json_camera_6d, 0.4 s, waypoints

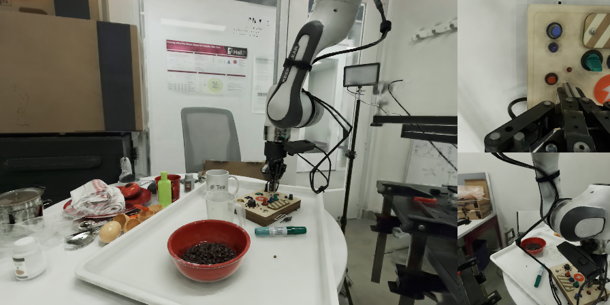R 150 126 762, -3 98 18, -71 10 -69, 0. Camera 312, 1 -98 -17
{"arm": {"position": [0.150, 0.126, 0.762], "rotation": [0.699, 0.149, -0.699, -0.714, 0.099, -0.693], "gripper": 0.000}}

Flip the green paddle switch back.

{"arm": {"position": [0.132, 0.128, 0.740], "rotation": [0.690, 0.133, -0.711, -0.724, 0.107, -0.682], "gripper": 0.000}}
